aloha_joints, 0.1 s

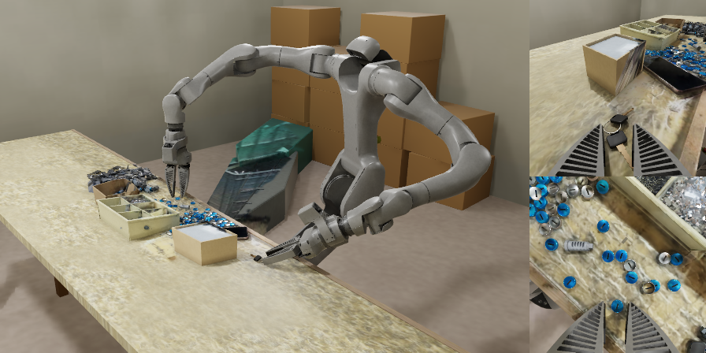R joints 12 -35 -117 -69 49 -54 50, 595 -247 21, 3 5 -100, 87 -50 0, 29. L joints 130 46 -28 -114 -35 15 -36, 447 318 17, 71 -50 -50, -57 -82 0, 37. Camera 961 1686 797, -32 -88 -34, -94 34 0
[2.266, 0.796, -0.487, -1.996, -0.603, 0.267, -0.630, 0.31, 0.216, -0.605, -2.036, -1.213, 0.863, -0.938, 0.880, 0.24]

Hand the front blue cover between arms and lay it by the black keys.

[2.266, 0.796, -0.487, -1.996, -0.603, 0.267, -0.630, 0.32, 0.210, -0.606, -2.031, -1.212, 0.866, -0.933, 0.871, 0.23]
